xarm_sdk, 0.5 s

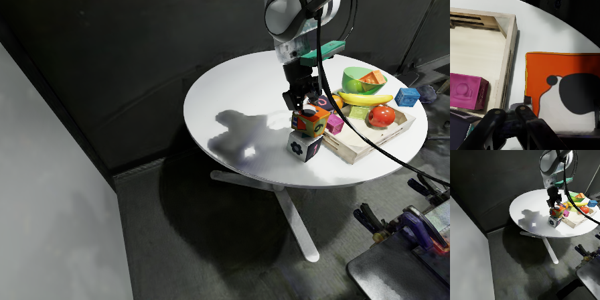R 549 111 145, -48 -10 -87, -21 98 0, 58. Camera 148 550 571, 65 -25 -71, -43 -90 -8
arm.set_servo_cartesian([548.6, 111.4, 145.4, -179.8, -29.1, -168.2])
arm.set_gripper_position(562)

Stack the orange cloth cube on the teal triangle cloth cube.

arm.set_servo_cartesian([541.7, 112.8, 135.6, -180.3, -28.9, -167.4])
arm.set_gripper_position(850)
